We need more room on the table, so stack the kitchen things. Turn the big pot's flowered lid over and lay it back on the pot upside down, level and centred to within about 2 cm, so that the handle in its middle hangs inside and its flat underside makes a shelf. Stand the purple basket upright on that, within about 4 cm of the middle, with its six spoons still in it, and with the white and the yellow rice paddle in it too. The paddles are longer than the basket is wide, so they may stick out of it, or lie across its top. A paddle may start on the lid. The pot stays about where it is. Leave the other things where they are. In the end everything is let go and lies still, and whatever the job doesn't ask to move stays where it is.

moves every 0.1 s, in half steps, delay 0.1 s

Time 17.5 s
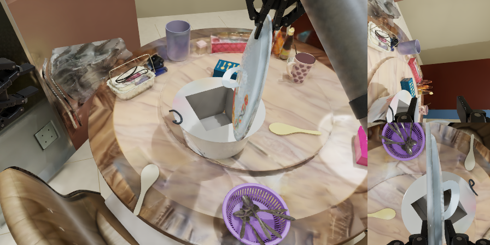C548 R543586393494600501401494514022 L421593365539524589519403517050

R500500500497554486490
R502502500500592500490
R502500500500610500490
R502498498500624500490
R500500498500624498490
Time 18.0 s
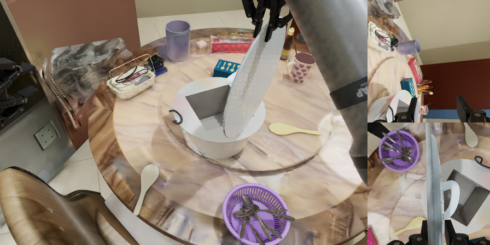C548 R543586393499600500432500573022 L421593365539524589519403517050

R500500500500624500490
R502500500500624500490
R502500500500624500490
R502502500498624500490
R500502500498624500490
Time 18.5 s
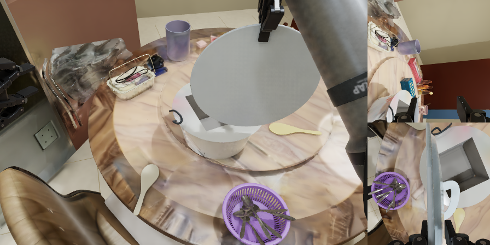C548 R543586393500600500523500597022 L421593365539524589519403517050

R502500500500624500490
R502500500500624498490
R502500500500624500490
R502500498500606500490
R500500500500588500490
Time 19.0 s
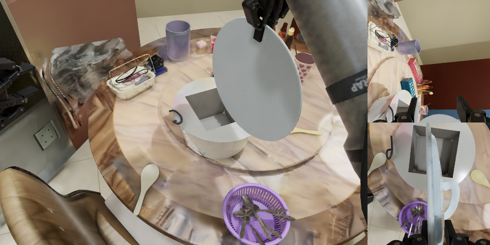C548 R543586393500600500595500531022 L421593365539524589519403517050

R500498498495546514490
R498498498493520530490
R498500500494500542490
R498500498494500542490
R500498498492500542490
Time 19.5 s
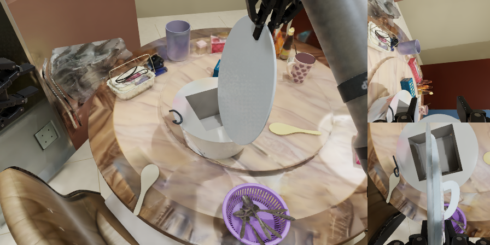C548 R543586393478598497596522516022 L421593365539524589519403517050

R500498498492500542490
R498498498492500542490
R496500500494500542490
R498498498494500542490
R498498498494500542490
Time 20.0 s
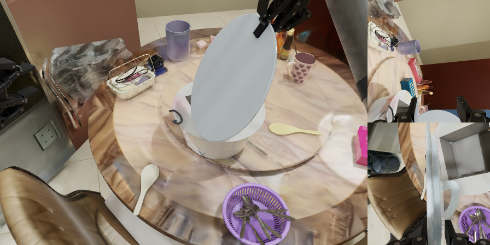C548 R542586393447585491583553514022 L421593365539524589519403517050

R498496498492500542490
R498496498492500542490
R498498498492500542490
R498500498492500542490
R498500500492500542490
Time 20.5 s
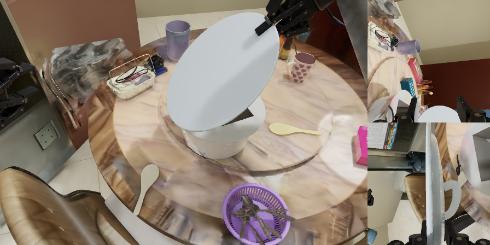C548 R541585392420559487558581510022 L421593365539524589519403517050

R500500500492500542490
R500498500492500544490
R498498500492500544490
R498498500492500542490
R498498500492500542490
